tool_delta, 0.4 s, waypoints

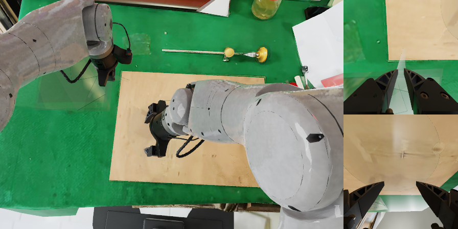R -75 716 178, -49 87 -1, 1 -1 -100, 80. L -188 724 369, 0 100 0, -5 0 -100, 23. Camera 750, 0 95 32, 100 0 0

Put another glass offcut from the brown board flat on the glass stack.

R500500500500500500501 L468491477500500489477
